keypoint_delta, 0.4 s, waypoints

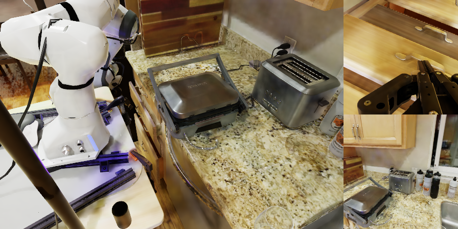R -250 882 1024, 55 83 -3, -53 38 76, 0. Camera 664, 0 68 73, 100 0 0

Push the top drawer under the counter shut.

R529553513482511496475512502
